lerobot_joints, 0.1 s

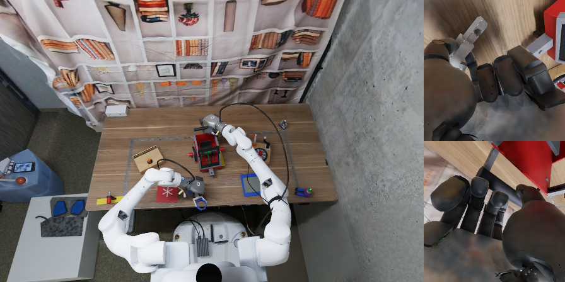R joints -7 -22 -46 -71 -41 6 26, 726 24 185, 19 31 -93, -96 -16 -24, 17, tips -45 -145 237, -44 -172 236, -11 -127 173, 11 -126 167, 23 -134 140. L joints 28 49 44 -105 51 -57 -29, 368 76 41, 18 16 -97, 30 -95 -10, 16, tips -68 151 218, -68 177 220, -32 149 128, -13 151 125, 2 166 111. Camera -94 9 1419, 51 -2 -86, -4 -100 0
{"right_j1.pos": -7.0, "right_j2.pos": -22.0, "right_j3.pos": -46.5, "right_j4.pos": -70.7, "right_j5.pos": -40.9, "right_j6.pos": 5.8, "right_j7.pos": 26.2, "right_grip.pos": 18, "right_thumb_x.pos": -45.3, "right_thumb_y.pos": -145.2, "right_thumb_z.pos": 236.9, "right_index_x.pos": -44.2, "right_index_y.pos": -172.3, "right_index_z.pos": 236.2, "right_middle_x.pos": -10.8, "right_middle_y.pos": -127.4, "right_middle_z.pos": 172.6, "right_ring_x.pos": 10.8, "right_ring_y.pos": -126.4, "right_ring_z.pos": 166.5, "right_little_x.pos": 22.8, "right_little_y.pos": -134.0, "right_little_z.pos": 139.7, "left_j1.pos": 27.7, "left_j2.pos": 49.1, "left_j3.pos": 43.6, "left_j4.pos": -104.7, "left_j5.pos": 51.3, "left_j6.pos": -57.0, "left_j7.pos": -29.4, "left_grip.pos": 17, "left_thumb_x.pos": -68.3, "left_thumb_y.pos": 151.3, "left_thumb_z.pos": 218.2, "left_index_x.pos": -68.5, "left_index_y.pos": 177.2, "left_index_z.pos": 219.5, "left_middle_x.pos": -32.3, "left_middle_y.pos": 148.5, "left_middle_z.pos": 127.5, "left_ring_x.pos": -13.0, "left_ring_y.pos": 150.6, "left_ring_z.pos": 125.2, "left_little_x.pos": 2.0, "left_little_y.pos": 165.5, "left_little_z.pos": 111.2}

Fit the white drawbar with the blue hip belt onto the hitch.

{"right_j1.pos": -7.0, "right_j2.pos": -22.0, "right_j3.pos": -46.5, "right_j4.pos": -70.7, "right_j5.pos": -40.9, "right_j6.pos": 5.8, "right_j7.pos": 26.2, "right_grip.pos": 0, "right_thumb_x.pos": -45.3, "right_thumb_y.pos": -145.3, "right_thumb_z.pos": 236.9, "right_index_x.pos": -44.1, "right_index_y.pos": -172.1, "right_index_z.pos": 236.1, "right_middle_x.pos": -10.8, "right_middle_y.pos": -127.4, "right_middle_z.pos": 172.5, "right_ring_x.pos": 10.8, "right_ring_y.pos": -126.4, "right_ring_z.pos": 166.5, "right_little_x.pos": 22.8, "right_little_y.pos": -134.0, "right_little_z.pos": 139.7, "left_j1.pos": 20.2, "left_j2.pos": 37.2, "left_j3.pos": 48.7, "left_j4.pos": -94.5, "left_j5.pos": 56.0, "left_j6.pos": -60.6, "left_j7.pos": -27.2, "left_grip.pos": 0, "left_thumb_x.pos": -68.3, "left_thumb_y.pos": 151.3, "left_thumb_z.pos": 218.2, "left_index_x.pos": -68.4, "left_index_y.pos": 177.1, "left_index_z.pos": 219.5, "left_middle_x.pos": -32.3, "left_middle_y.pos": 148.5, "left_middle_z.pos": 127.6, "left_ring_x.pos": -13.0, "left_ring_y.pos": 150.6, "left_ring_z.pos": 125.2, "left_little_x.pos": 2.0, "left_little_y.pos": 165.6, "left_little_z.pos": 111.2}
